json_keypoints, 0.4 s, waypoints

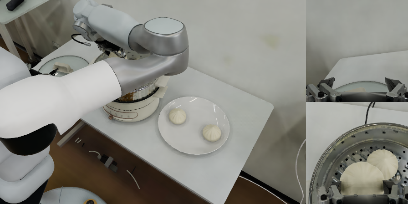R 522 51 244, 43 7 -90, 18 -98 0, 68. L 366 347 160, 94 27 -22, 22 -95 -23, 90. Camera -96 -581 966, 53 38 -76, 58 -81 0
{"right": {"points": [470.2, 42.1, 352.1, 514.4, 94.4, 244.2, 530.0, 7.7, 244.6]}, "left": {"points": [254.0, 314.1, 186.4, 378.5, 294.2, 147.1, 354.3, 398.9, 172.5]}}

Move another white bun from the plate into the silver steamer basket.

{"right": {"points": [465.2, 51.6, 298.3, 507.5, 98.9, 189.3, 521.5, 22.7, 189.3]}}
